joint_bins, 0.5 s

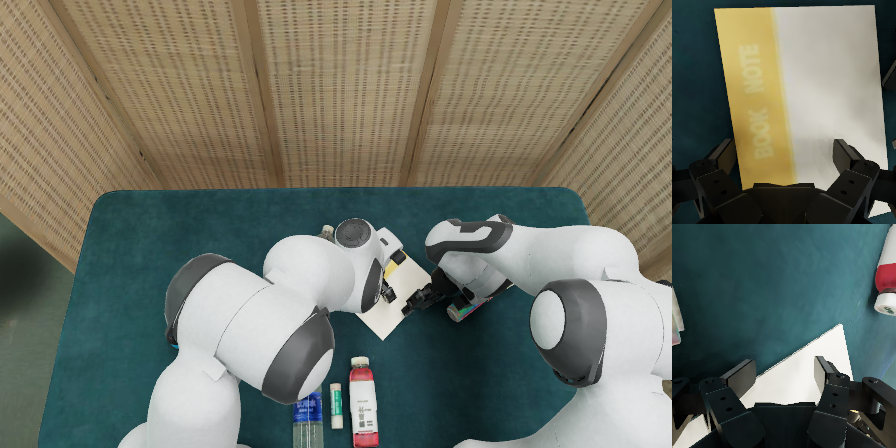R joints -25 26 26 -138 29 137 79, 398 -142 25, -31 50 -81, -42 69 59, 54. L joints -27 26 -6 -133 -25 167 -5, 454 -44 25, 4 -20 -98, -75 -66 10, 85. Camera 38 29 1158, 46 3 -89, 5 -100 -1

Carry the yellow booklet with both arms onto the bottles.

128 128 128 128 128 128 128 162 190 127 67 124 75 134 170 255
